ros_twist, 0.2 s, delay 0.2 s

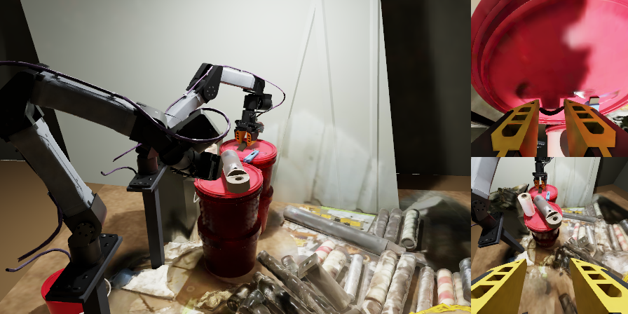R 237 -45 179, 19 81 -55, 97 -25 -3, 55. L 310 539 25, -12 -21 -97, 88 -47 0, 30. Camera 385 -867 562, -7 92 -39, 100 8 0

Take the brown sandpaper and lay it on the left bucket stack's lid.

right_twist: {linear: {x: 0.000, y: -0.001, z: -0.002}, angular: {x: 0.00, y: 0.00, z: 0.00}}
right_gripper: {position: 0.056}
left_twist: {linear: {x: 0.000, y: 0.000, z: 0.000}, angular: {x: 0.00, y: 0.00, z: 0.00}}
left_gripper: {position: 0.025}
